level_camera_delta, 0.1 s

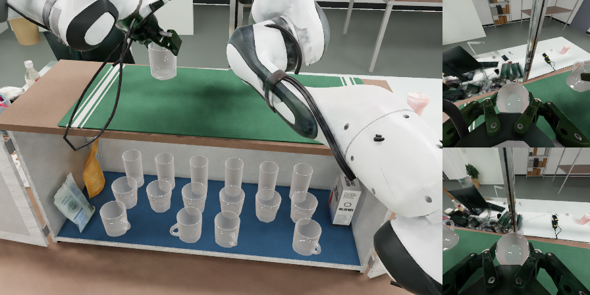R 98 375 887, -6 70 71, 100 0 8, 74. L -145 373 910, 27 73 63, 92 0 -39, 74. Camera 903, 1 61 79, 100 -2 0

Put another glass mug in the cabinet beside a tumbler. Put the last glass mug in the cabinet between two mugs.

R501470475500502500460 L500465480500498499460
